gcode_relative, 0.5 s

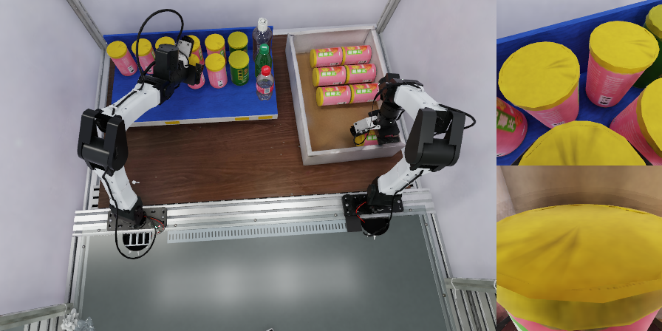R 235 -461 43, -17 -13 -98, 98 2 -18, 88. L 503 185 151, 74 -34 -58, -42 -91 0, 68. Camera -181 21 1031, 32 -1 -95, -6 -100 -1

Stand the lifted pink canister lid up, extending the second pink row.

T1 G91 G1 X-1.1 Y0.0 Z1.1 A-0.3 B0.2 C0.1 S71.7
T2 G91 G1 X0.0 Y0.3 Z-0.9 A0.0 B0.0 C0.0 S58.1
